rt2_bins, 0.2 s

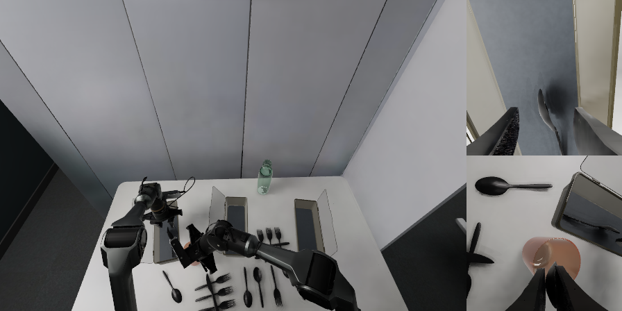R 228 153 179, 12 45 -89, 80 49 35, 6. L 400 296 60, -10 -6 -99, 9 -99 6, 41. Camera -62 36 976, 68 -4 -73, -5 -100 1

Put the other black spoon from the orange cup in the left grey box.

0 126 128 145 128 128 128 255 128 128 128 128 128 128 140
